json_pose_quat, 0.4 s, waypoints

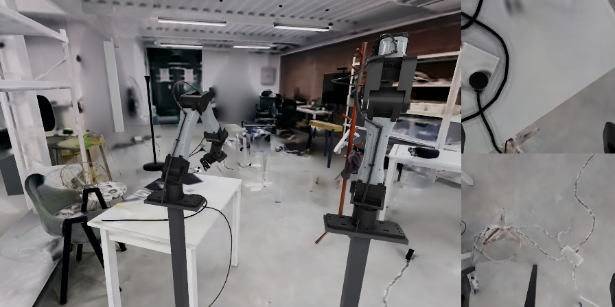R 268 -357 1323, 46 -1 -89, -2 -100 0, 98. L 478 344 994, 47 35 -81, 82 -50 27, 97. Camera -707 -110 1425, 92 27 -28, 28 -96 0
{"right": {"position": [0.268, -0.357, 1.323], "rotation": [0.000, 0.971, -0.011, 0.238], "gripper": 0.098}, "left": {"position": [0.478, 0.344, 0.994], "rotation": [0.023, -0.809, -0.501, -0.308], "gripper": 0.097}}

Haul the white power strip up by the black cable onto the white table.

{"right": {"position": [0.269, -0.358, 1.323], "rotation": [0.000, 0.971, -0.011, 0.239]}, "left": {"position": [0.441, 0.371, 1.048], "rotation": [0.026, -0.898, -0.346, -0.270], "gripper": 0.098}}
